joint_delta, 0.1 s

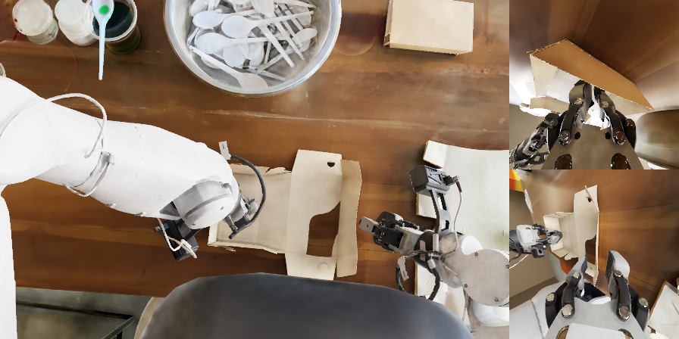R joints -111 -57 92 -116 -19 6 60, 273 -180 56, 32 63 -71, 0 -75 -66, 35. L joints -10 -79 52 -101 157 -16 19, 289 47 24, 0 -21 -98, 82 55 -12, 0. Camera 193 13 1047, 16 1 -99, 9 -100 0

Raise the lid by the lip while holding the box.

R520491479526491495491501 L506497502505501501499500
